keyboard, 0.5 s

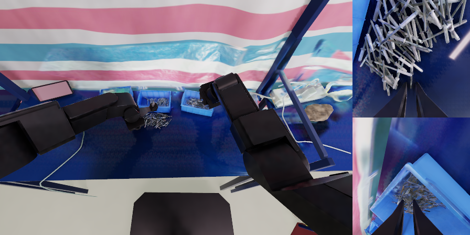R 116 577 423, -28 90 35, 37 43 -82, 13. L -174 611 308, 0 100 0, 47 0 -88, 13. Base. Camera 623, -1 87 50, 100 1 0

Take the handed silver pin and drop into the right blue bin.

R> a6 r22 s1 j1 z2 L> a1 f2 x13
